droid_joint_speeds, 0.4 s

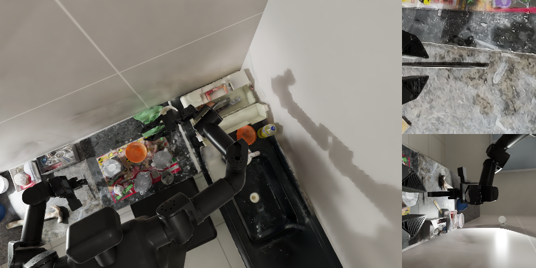R joints -34 -71 57 -89 -60 -23 71, 380 -193 330, -3 98 -21, 100 3 0, 31. L joints -15 45 -28 -94 -58 -59 -76, 318 274 52, 1 1 -100, -13 99 1, 25. Camera 134 -370 1490, 13 -5 -99, -39 -92 0

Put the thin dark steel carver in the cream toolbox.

[0.00, 0.00, 0.00, 0.00, 0.00, 0.00, 0.00, 0.70, -0.01, -0.04, -0.02, 0.09, -0.14, -0.02, 0.13, 0.77]
